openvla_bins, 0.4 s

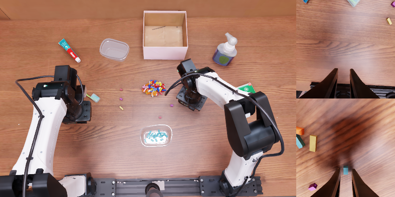R 165 26 937, 1 37 93, 85 49 -20, 16. L -230 71 792, 1 35 94, 100 -6 1, 19. Camera 909, 0 -34 -94

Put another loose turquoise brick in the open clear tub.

128 130 129 127 128 128 31 128 128 128 128 128 128 55
